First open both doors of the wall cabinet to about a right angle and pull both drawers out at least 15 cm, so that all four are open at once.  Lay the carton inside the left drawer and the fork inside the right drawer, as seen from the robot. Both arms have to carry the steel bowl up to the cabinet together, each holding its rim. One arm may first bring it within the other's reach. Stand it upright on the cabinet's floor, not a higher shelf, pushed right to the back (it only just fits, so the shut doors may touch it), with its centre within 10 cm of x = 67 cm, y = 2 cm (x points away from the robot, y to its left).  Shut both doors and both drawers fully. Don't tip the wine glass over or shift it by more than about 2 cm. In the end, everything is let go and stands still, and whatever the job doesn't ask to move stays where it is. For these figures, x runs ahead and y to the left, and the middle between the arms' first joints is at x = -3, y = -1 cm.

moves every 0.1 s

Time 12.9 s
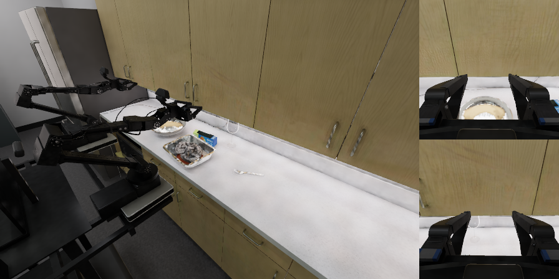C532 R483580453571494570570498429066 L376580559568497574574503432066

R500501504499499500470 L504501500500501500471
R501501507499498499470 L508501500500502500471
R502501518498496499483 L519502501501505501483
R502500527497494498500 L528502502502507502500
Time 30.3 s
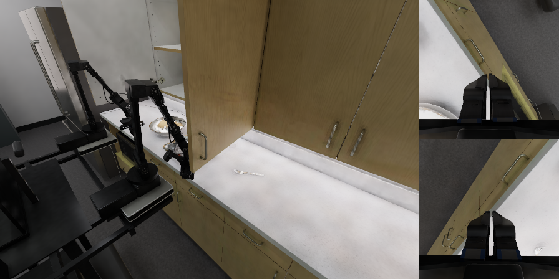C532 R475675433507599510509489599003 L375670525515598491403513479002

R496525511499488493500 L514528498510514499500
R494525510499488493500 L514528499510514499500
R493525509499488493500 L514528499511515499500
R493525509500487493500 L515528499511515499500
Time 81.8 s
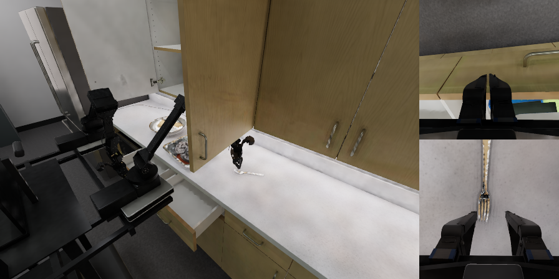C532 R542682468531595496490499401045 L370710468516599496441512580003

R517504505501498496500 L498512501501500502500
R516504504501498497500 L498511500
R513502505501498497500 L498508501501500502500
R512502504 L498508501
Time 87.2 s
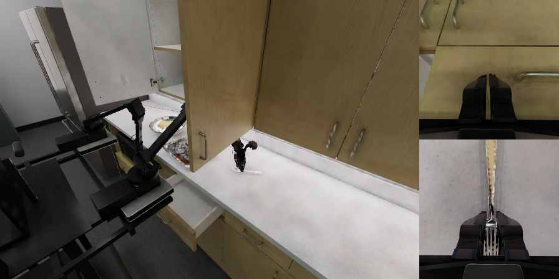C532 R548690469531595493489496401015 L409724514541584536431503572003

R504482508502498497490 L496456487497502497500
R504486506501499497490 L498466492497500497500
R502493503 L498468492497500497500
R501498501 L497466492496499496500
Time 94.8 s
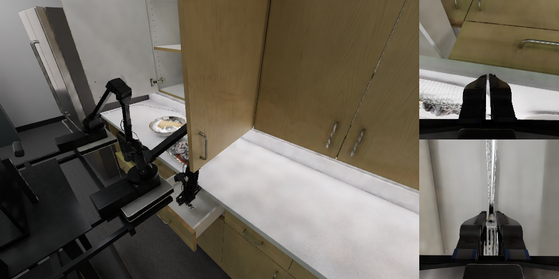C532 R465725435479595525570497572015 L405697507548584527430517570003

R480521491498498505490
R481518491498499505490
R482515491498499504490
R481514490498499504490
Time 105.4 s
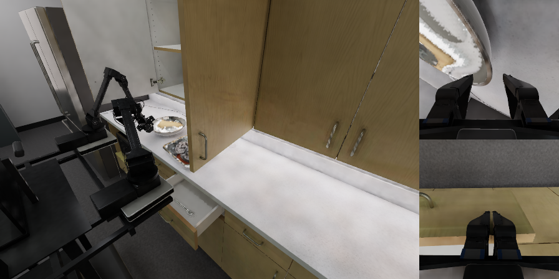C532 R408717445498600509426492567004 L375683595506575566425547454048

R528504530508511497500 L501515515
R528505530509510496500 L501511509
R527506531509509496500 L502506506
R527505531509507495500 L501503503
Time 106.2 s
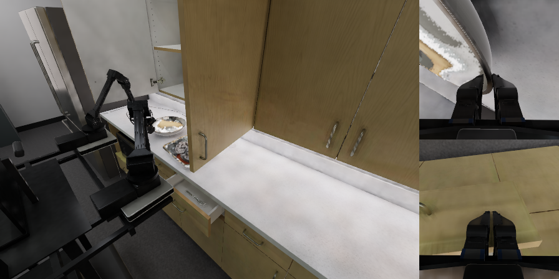C532 R425721463513595527431489572004 L376687599506574567424547455010

R531505533510505492500 L501499500500500500487
R531505534510505491500 L499499500500499499494
R531506533509505490500 L501499500500500500494
R532506534509504489500 L501500499500500500494
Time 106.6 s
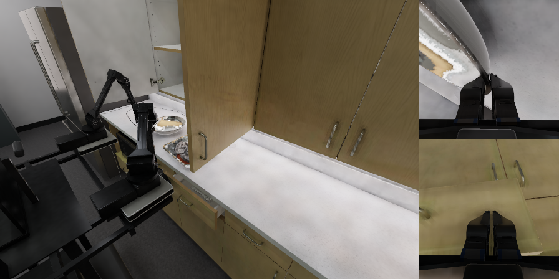C532 R434724472524591535431491572003 L376687599506574567424547454007

R532505533509504489500
R531504532509504489500 L499500499
R529503529508504490500 L498500497
R525502525507504491500 L495500495
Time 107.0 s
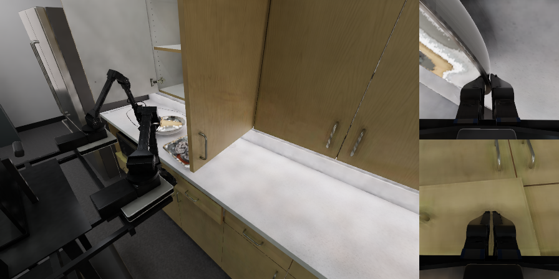C532 R443727481535584541430494572003 L376687598506574567425547454007

R521501522506504493500 L493499494
R518501518505503494500 L491498492
R517500516504503495500 L490498490
R515499513504503496500 L488498490
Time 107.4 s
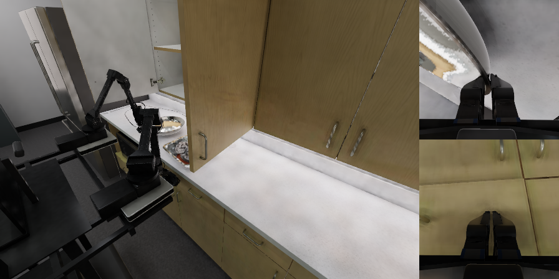C532 R447728486541581543431497572003 L374688596506574567424547455007

R512498512504503496500 L487498490
R510497509503502497500 L487498490
R509497507502502499500 L487497490
R506492506503502499500 L487498490
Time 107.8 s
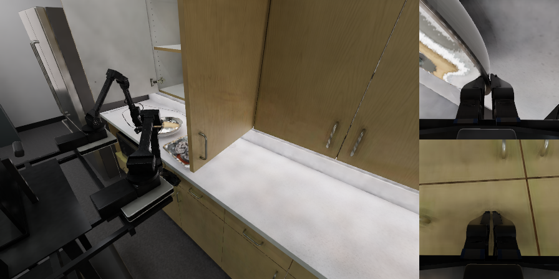C532 R448729486542580543431498572003 L370688593506574567424547455007

R504490503502501499500 L487497490
R499482497501500500500 L487498490
R493474492500499501500 L487497490500501500494
R489468489500499503500 L487497489
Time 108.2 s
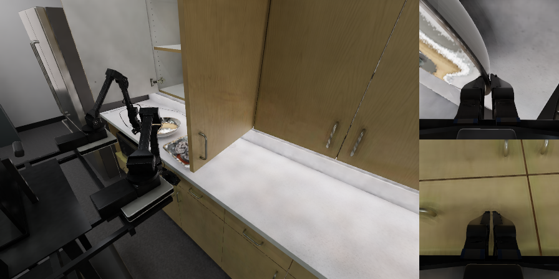C532 R447724483542580542430498572003 L366688589507574566424547455007

R485467487500499505500 L488497490
R487464488502502508500 L488498490
R489462490503504510500 L488498490
R489461492503505511540 L488497490
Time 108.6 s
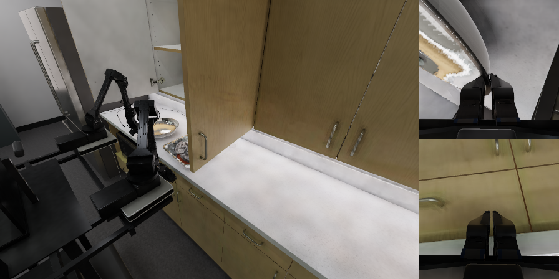C532 R442713479535583543433490573010 L362688586507574566424547455007

R487461492503504512540 L488497490
R480464498504500513532 L488497489
R474468504504496512513 L488498488
R471471514505495512500 L488498490
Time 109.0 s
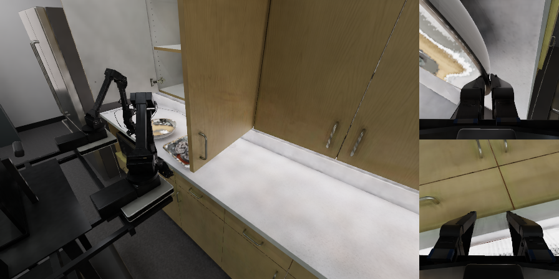C532 R434702480522585547435477572048 L359688583507575566424547455007

R470473520506495512500 L489498491
R477477519506496510500 L491498493
R479479522505496509500 L492499493
R478479527505496509500 L494499494
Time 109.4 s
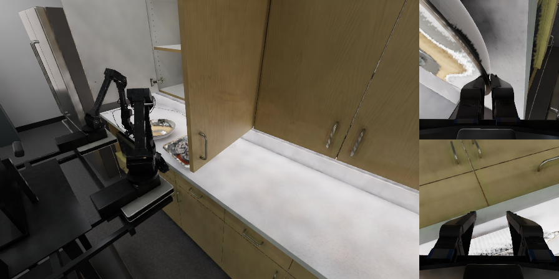C532 R426696486509585552435465567048 L356688581507575566424547455007

R477477533507496510500 L493499494
R477476538507496510500 L494499494
R478477539507496509500 L494500494
R480477540507497509500 L495500495
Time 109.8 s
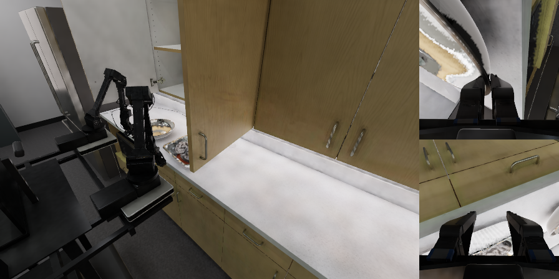C532 R418691497496582557435454561048 L355687580507574567424547455007

R488482530505498506500 L496500496
R489481530504499505500 L496501497
R487477534504500506500 L496501498
R484473542505500507500 L497501497
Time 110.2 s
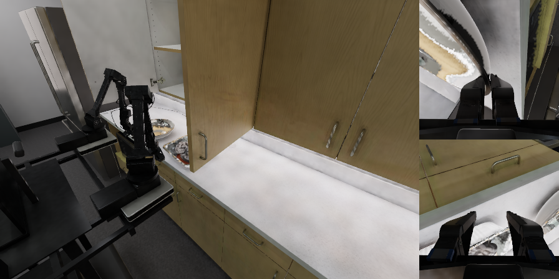C532 R413687506489580559437449558048 L354687580507574567424547455007

R489478532505500505500 L498500498
R491478532502500503500 L499500498
R490475537500501502500
R491474536500501501500
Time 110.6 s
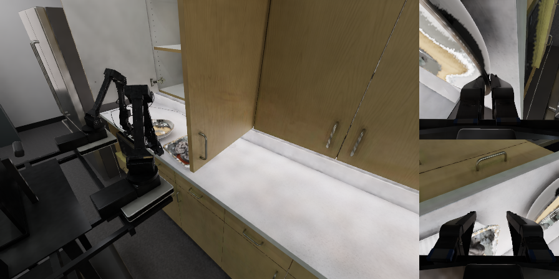C532 R410683515487581557438448559048 L354687579507574566424547455007

R493472538497502499500
R493470542495503497500
R495473535496503497500
R498471536497504497500
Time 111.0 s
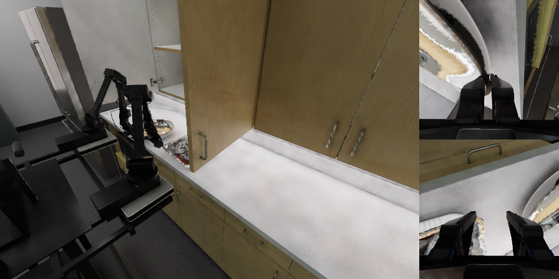C532 R409678525492586550438456565048 L354687579507574566424547455007

R501470539496505495500
R501473535498505496500
R503482535501504496500
R504487540503504496500
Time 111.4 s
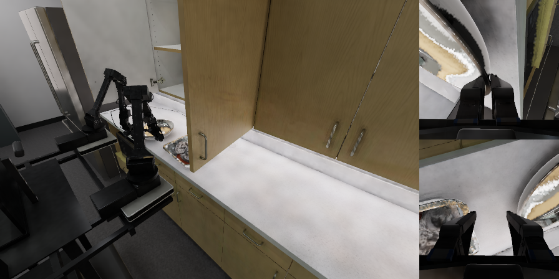C532 R411673535499589546439463570048 L354687579507574566424547455007

R506490546507503497500
R507492550511502499500
R506493536509501500500
R507493533510501502500
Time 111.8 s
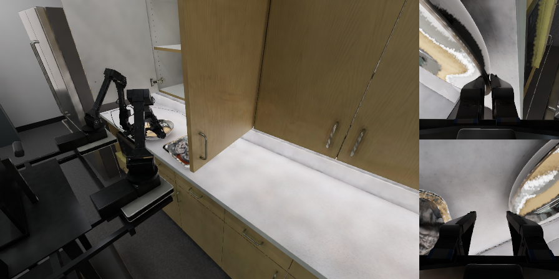C532 R412674546502586551438461568048 L354687579507574566424547455007

R506493534510501503500
R506494533510501502500
R505494530509501502500
R505494526508501502500
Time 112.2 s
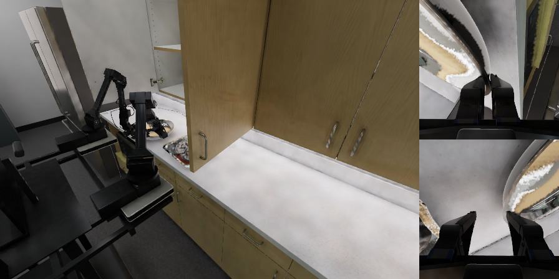C532 R413677554501582557437456564048 L354687579507574566424547455007

R504493523507501502500
R504492521506501502500
R505490520505502502500
R504489518505501502500
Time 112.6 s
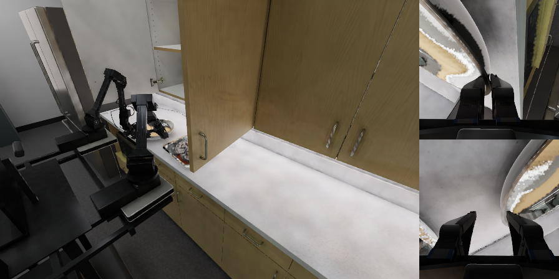C532 R413680557501580559437454563048 L354687579507574566424547455007

R504490516504501502500
R504490516504501502500
R504490516504502502500
R504488514504502501500
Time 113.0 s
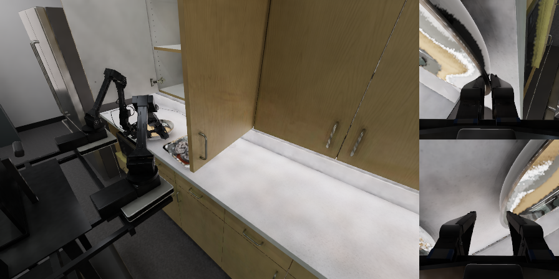C532 R413681559500580560437454562048 L354687579507574566424547455007

R504486512504502501500
R504485511504502501500
R504486511504502502500
R503485511504501502500
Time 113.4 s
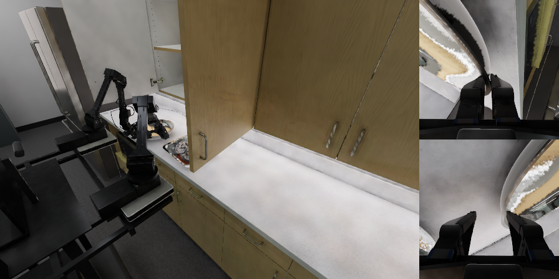C532 R413681560501580560437453562048 L354687579507574566424547455007

R503484511504501502500
R504487508503501501500
R502489506
R501491505
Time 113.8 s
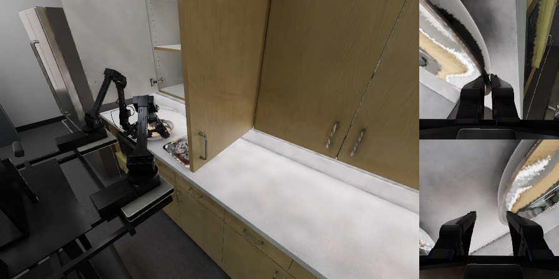C532 R414680561500579561438452562048 L354687579507574566424547455007

R499491504
R500493503
R498494502
R500496501
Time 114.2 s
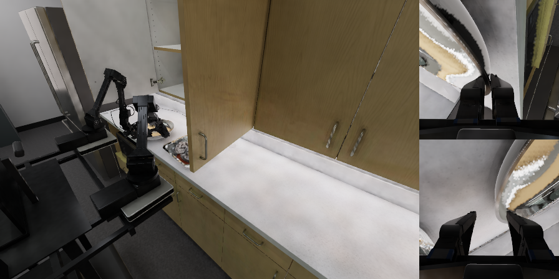C532 R414679562500578562438451562048 L354687579507574566424547455007

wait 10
R500502499
hold
hold
hold
hold
hold
R500502501
R500503503
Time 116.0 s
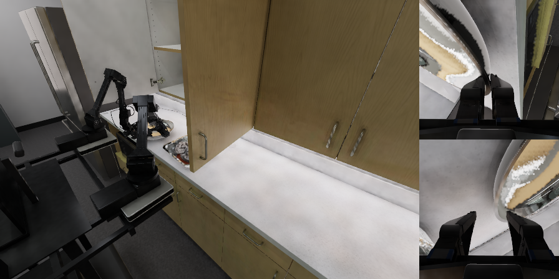C532 R414678562500578563438451561048 L354687579507574566424547455007

R499508507
R500513510
R500522512
R501527513
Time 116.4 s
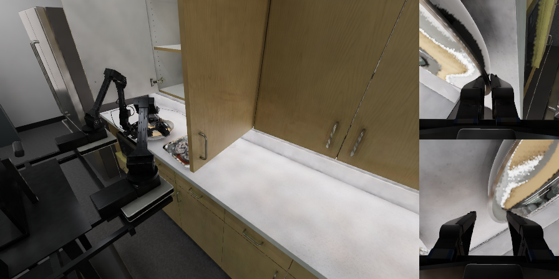C532 R414679567500577564438450561048 L354687579507574566424547455007

R501528512
R500526510
R501521506
R500516503
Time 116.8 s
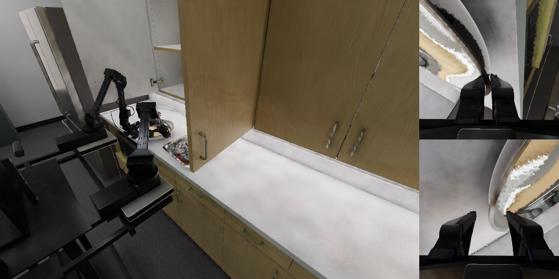C532 R414685571500577564439450561048 L354687579507574566424547455007

R500512501
R500511499
R500510499
R500510498
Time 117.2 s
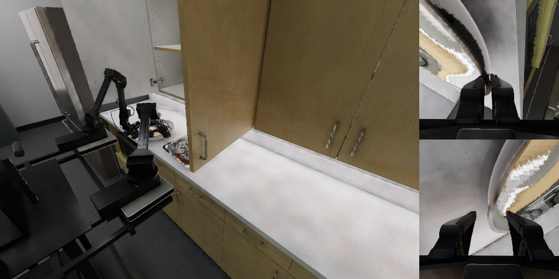C532 R414685571500577564439450561048 L354687579507574566424547455007

R499510498499500500460
R501509498499500499460
R500506499499500500466
R500504499499500500486
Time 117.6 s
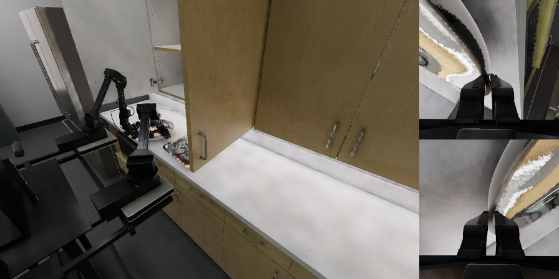C532 R414687571500578563438450561009 L354687579507575566424547455007

R501505498499501500492
R502504498499501500492
R501503499499501500492
R502499498 L500497499
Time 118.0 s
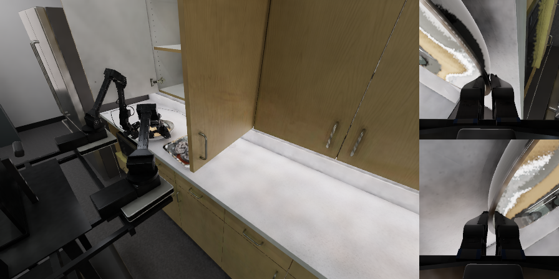C532 R414687571500578563438451561009 L354687579507574566424547456007

R501495497 L499493498
R502486496 L500484498
R502476496 L500478497
R502460495 L500465496
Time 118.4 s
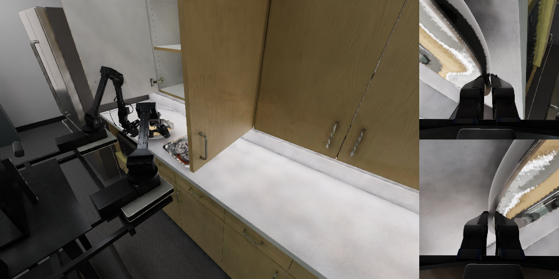C532 R414684570500578562438451562008 L354682578507575566423546456008

R501448494 L500455495
R504443490 L502452492500500499493
R506445486501501500493 L504453489
R509451479501503500493 L508460485500503499493
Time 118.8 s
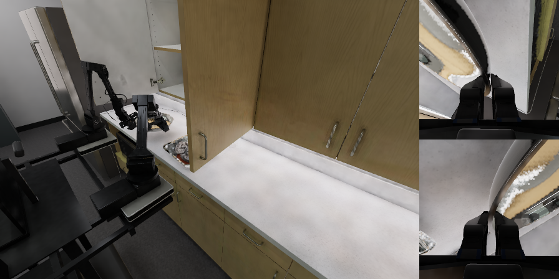C532 R414668566501578562439451562008 L355665575508574566422546458008

R512457473501505500493 L511466483500504498493
R515464468501507500493 L515473481499505499493
R518468466501507500493 L516477479499506499493
R518470465500507499493 L518480479499506499493
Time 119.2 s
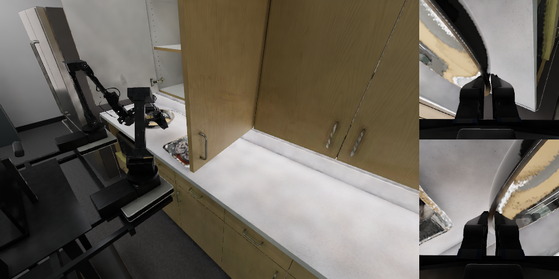C532 R418657555505578562444451567008 L359654568513574566419547464008

R518472465500507499493 L518482479498506499493
R514479475501505500493 L513488486498504499493
R514480475501505500493 L513489485498504499493
R515477471501506500493 L515486483499505499493
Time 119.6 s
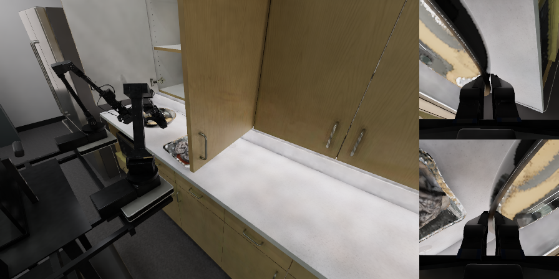C532 R421651545510578562449451570008 L363648563518574565417547469008

R514480477501505499493 L513489487499504499493
R515480476501506499493 L513489486498504500493
R516479470500507500493 L516486484498506500493
R517479475500507500493 L516488487499505499493
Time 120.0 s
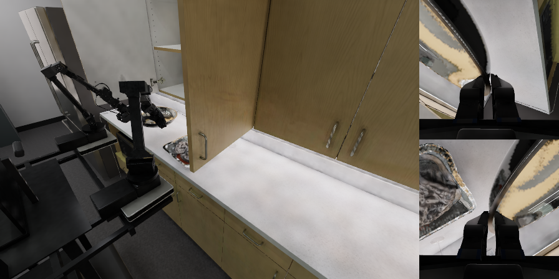C532 R423645536514578561452451573008 L367643557522575563416547474008

R518477473501507500493 L519485486499505499493
R520477468501509500493 L522481484499507501493
R522473464501510500493 L525477481499508500493
R521471464501510500493 L524477481499508500493
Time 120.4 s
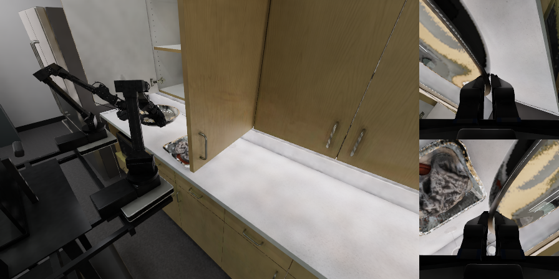C532 R427638525519578560458451577008 L373636550527575561414547481008

R521471465501509500493 L524475482499508500493
R520470466501509501493 L524474483499508501493
R520468470501509501493 L524471485500508501493
R519466472500509501493 L523470487500507501493
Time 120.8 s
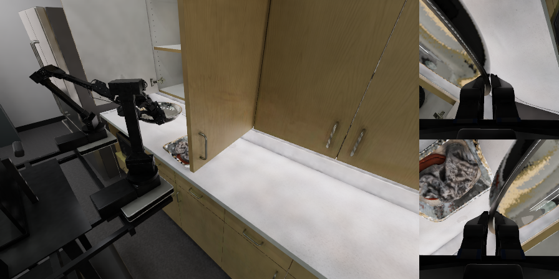C532 R431627514524578558465451580008 L379627544532575558413547487008

R518465474500509500493 L522468489500507501493
R517465475500509501493 L523466490500508501493
R517465476501509501493 L523465491500508501494
R518464477501508500493 L523464490500507500494
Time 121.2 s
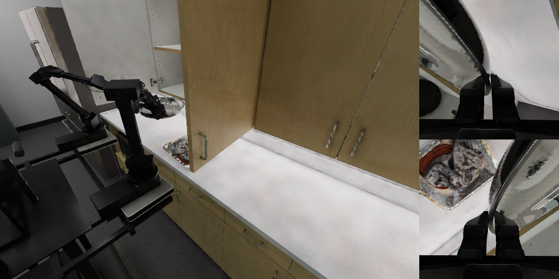C532 R435615506528578556472451582009 L385615540536575555412547494008

R518466477500508500493 L523464491500507500494
R518465477500508500493 L523465490501507501494
R519464478500508499493 L524464491501507500494
R519464479500508499493 L524463492501507500494
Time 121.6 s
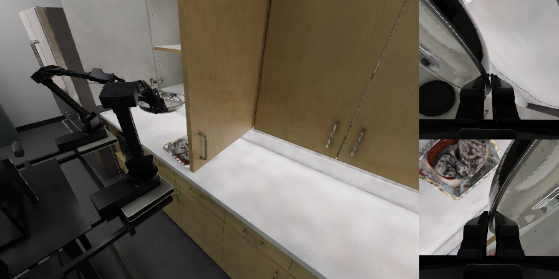C532 R437604498531578554478451584009 L390604535540576551412547500008

R517467482501508499493 L523466494501506500494
R516471484501507499493 L521469494502506501494
R515478488500506499493 L518476496502504500494
R513484491500505499493 L515483498501503500494
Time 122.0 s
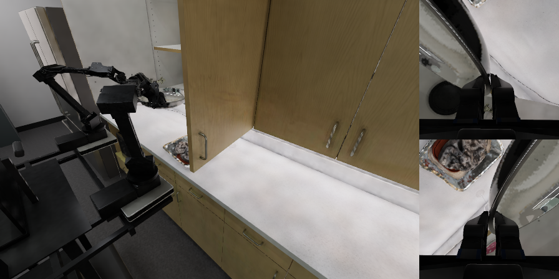C532 R440595492534578552483451585009 L395595532543576549412547505008

R511491496500504499493 L512489501
R509495498500503499493 L509493502
R509497500 L507495503
R509497500 L508495503
R509497500500503499493 L508495503
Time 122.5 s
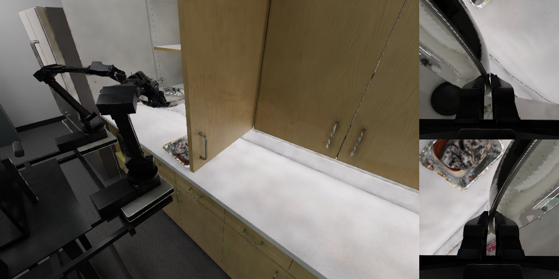C532 R440594491534579552484451585009 L396594532543576548412547506008

R509497500500503498493 L508495503
R507497501 L506496503
R505500500 L504498502
R503501501 L502498501
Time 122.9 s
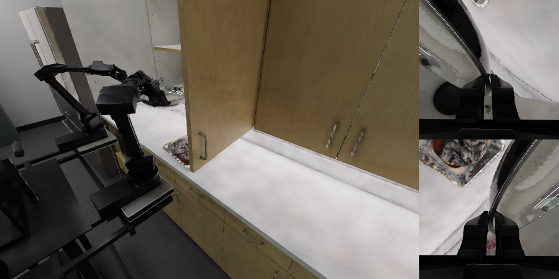C532 R442593491536578552484451586009 L397593532544576549412547507007

R503501500
R502501500
R501502500
R502502500
R502502500
hold
R503500502 L502500503
R506501503 L504501504
